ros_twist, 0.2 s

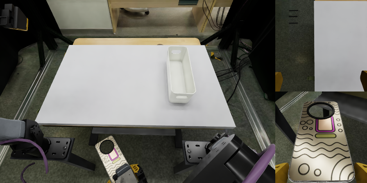R -78 13 54, 68 51 -52, 57 -82 -7, 77. L 284 357 388, 51 0 -86, 1 -100 1, 92. Camera -110 -56 625, 56 4 -83, 3 -100 -2

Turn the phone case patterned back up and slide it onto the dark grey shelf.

right_twist: {linear: {x: -0.002, y: 0.002, z: -0.027}, angular: {x: 0.02, y: 0.01, z: 0.00}}
right_gripper: {position: 0.036}
left_twist: {linear: {x: 0.001, y: 0.001, z: 0.002}, angular: {x: 0.01, y: 0.00, z: 0.00}}
left_gripper: {position: 0.093}
